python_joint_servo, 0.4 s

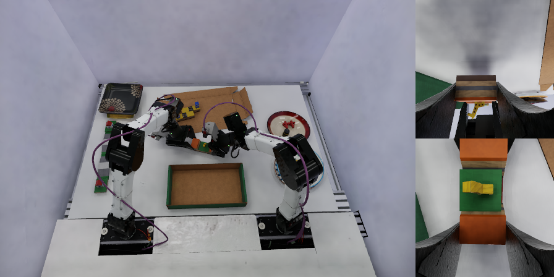R joints 29 105 60 -8 -32 -36, 334 -42 42, 20 70 -68, 97 -26 2, 48. L joints -23 125 95 -57 20 -97, 362 56 41, -8 -35 -94, 96 -28 2, 48. Camera -158 4 953, 51 -2 -86, -3 -100 1
right.servo_j([0.503, 1.831, 1.045, -0.134, -0.550, -0.627])
right.gripper.move(0.048)
left.servo_j([-0.404, 2.175, 1.656, -0.994, 0.353, -1.688])
left.gripper.move(0.048)

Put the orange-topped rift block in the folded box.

right.servo_j([0.491, 1.817, 1.038, -0.166, -0.549, -0.646])
right.gripper.move(0.004)
left.servo_j([-0.355, 2.164, 1.678, -1.047, 0.350, -1.636])
left.gripper.move(0.064)
